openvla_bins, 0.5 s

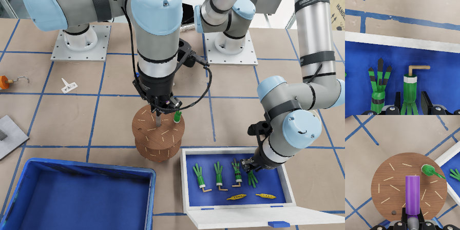R -41 -14 595, -5 50 86, 80 54 -26, 15. L 271 183 761, -6 50 86, 99 -10 12, 30. Camera 813, 6 -50 -86

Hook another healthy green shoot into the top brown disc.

128 127 129 124 164 191 0 128 132 134 128 128 128 87
